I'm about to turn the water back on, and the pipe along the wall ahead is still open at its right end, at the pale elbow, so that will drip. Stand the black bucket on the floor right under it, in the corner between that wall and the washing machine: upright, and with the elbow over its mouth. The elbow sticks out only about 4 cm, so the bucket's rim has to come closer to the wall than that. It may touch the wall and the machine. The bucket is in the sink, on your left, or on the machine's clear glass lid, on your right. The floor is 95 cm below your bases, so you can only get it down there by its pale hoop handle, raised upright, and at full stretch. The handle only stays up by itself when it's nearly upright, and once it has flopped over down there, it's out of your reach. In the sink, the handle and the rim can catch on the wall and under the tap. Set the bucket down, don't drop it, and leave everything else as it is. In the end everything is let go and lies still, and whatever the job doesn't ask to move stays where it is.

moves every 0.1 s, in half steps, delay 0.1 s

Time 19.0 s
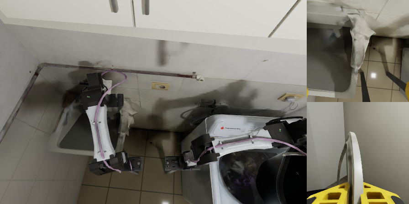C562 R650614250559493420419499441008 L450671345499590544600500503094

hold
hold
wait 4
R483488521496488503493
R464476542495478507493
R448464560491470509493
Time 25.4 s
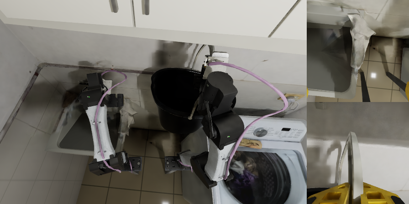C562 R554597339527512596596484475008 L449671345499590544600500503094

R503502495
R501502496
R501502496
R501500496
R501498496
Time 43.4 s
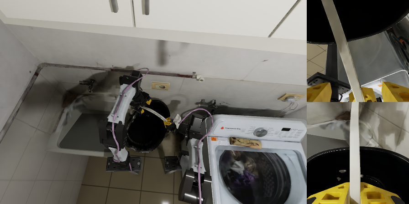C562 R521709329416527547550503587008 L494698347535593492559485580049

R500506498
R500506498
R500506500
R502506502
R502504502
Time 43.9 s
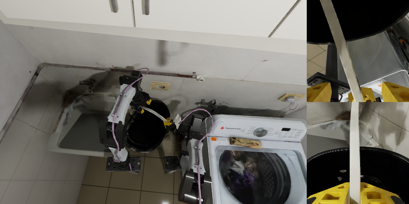C562 R521709329416527547550503586008 L494698347535593492559485580049

R502504502
hold
hold
hold
hold
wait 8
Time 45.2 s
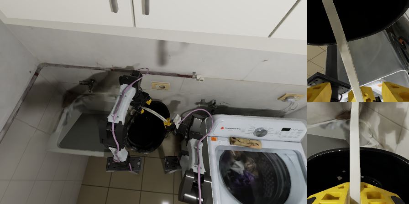C562 R521709329417528548550504586008 L494698347535593492559485579049

hold
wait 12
L505512495498496512500
L510526488495492523500
L514534486494490529492
L508538485493488531492
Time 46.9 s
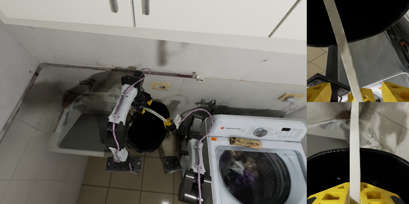C562 R522709329417528548551504586008 L496699346531595492559487580047

L498540488492486529495
L493532491493488523500
L493528491495490521500
L494526489495492521500
L496528486493494521500
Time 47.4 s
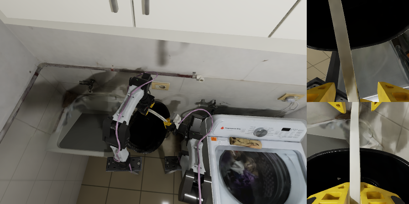C562 R522709329417528548551504586008 L498703345520598491555496583040

L496532486493494521500
L494530487493494521500
L492524487494494517460
L490518489496496515460
L490514489496498511484
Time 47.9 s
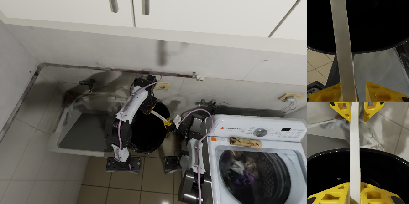C562 R522709329417528548551504586008 L499706344513599489553502585012

L491512491498500510494
L491512491498502510494
L491512491498502510494
L491512491498502510494
L491512491497502509494
L491510493497502509494
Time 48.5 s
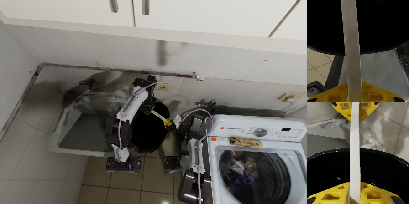C562 R522710329417528548551504586008 L499706343512599489551503586007

R500494502 L491506495497502507494
R501492504 L491504495
R501492504 L493504495
R501492504 L493502495
R501492504 L493502495
R501492504 L493502495
R501492504 L493502497
R501492504 L493502495
R501492504 L493502497
R501492504 L493502497
R501492504 L493500497
R501492504 L493500497
R501492504504498499531 L493500497
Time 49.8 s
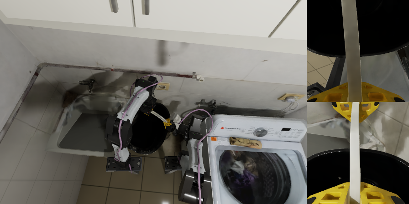C562 R522711329417529548551506586008 L499707343510599489552505586007

R501492504504498499531 L493500497
R500500502502500498522 L495498497
R500538490483506496500 L507484505507494493494
R502552486473508498500 L509480509511494492494
R504550487473508498500 L509480509511494492494
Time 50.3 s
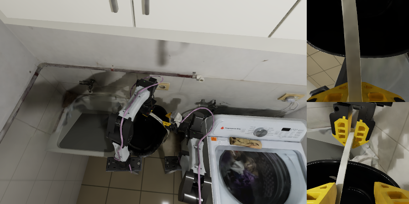C562 R521704331415522547547495588037 L497710341505598483554512583007

R505540491471510482505 L511482508510494488494
R503528495469508468505 L514488510510496486494
R506514499469506456500 L518498511509498478494
R510504502470506452500 L522512513506500473494
R516510500470508448500 L528522514503502465494
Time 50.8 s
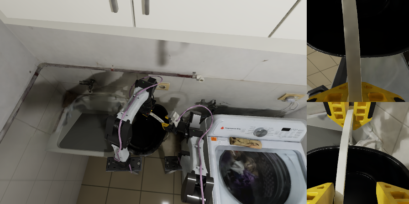C562 R521707330420539545549500587042 L497709341507599487553507585007

R517520493466508449500 L534524513502504459494
R519520493466510447500 L543522514503506455494
R519516495470510450500 L548514513503508453494
R519514495476510459500 L549506515506508457494
R522512497476512459500 L547502515506506459494
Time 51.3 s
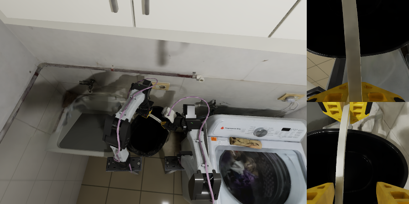C562 R521707331436567537549498587042 L497715342518597486553502584007

R518510497473512456500 L545502515506506459494
R514502498472510452500 L543498514505504463494
R514500500472512448500 L540494512503504467494
R518500497472514446500 L540490508504504471494
R519502495472516446500 L535488507502504473494
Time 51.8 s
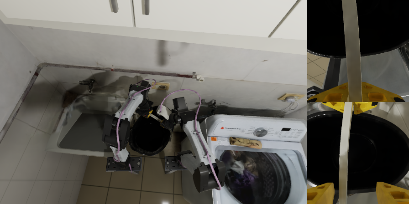C562 R520708331457586526548497588042 L498717343526596487555497584007

R521502495480516461500 L533488505502502473494
R525502492488514474500 L533488505500502474494
R523500492494512485500 L533488505500502474494
R516496496497508490500 L533488505500502476494
R510494499497506494500 L531488501501502480494
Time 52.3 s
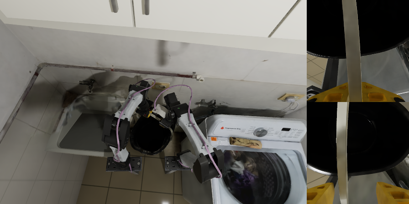C562 R522709331475595519551496586042 L499717344529595488555494583007

R506492499499506496500 L524490500500502484494
R502494500 L518492497498500488494
L514494498499500492494
L508496497
L504498497
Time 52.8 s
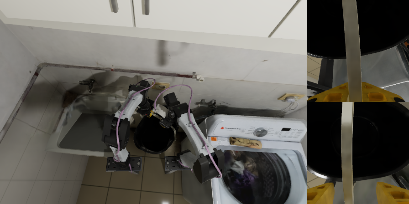C562 R523708330478596519553495585042 L502716344536592488555489583007

hold
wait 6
R500508498500502502494
R499514496500504502494
R499518494
R499524490499506504492
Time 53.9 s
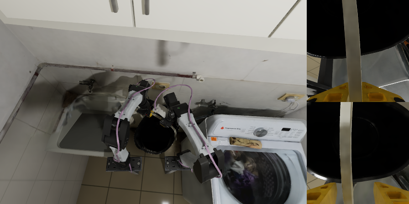C562 R523708331478596519554496584036 L503716344537592488555489583007

R499522490499506504492
R499522492501506506500
R497518494501506506500
R497512494501504504471
R495506497501502504471
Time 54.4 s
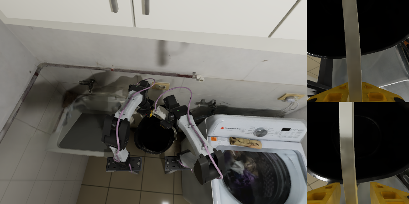C562 R523712329478596519556497582019 L503716344537592488555489583007

R497506496501500504490
R498506500501504504493
R498504500501504504493
R498504498501504504493
hold
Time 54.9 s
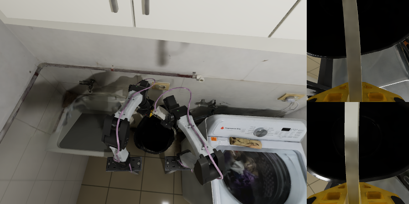C562 R522712329477595519555497583008 L503716344537592488555489583007

hold
hold
hold
hold
L500500498498500500523
L500500498498500500523
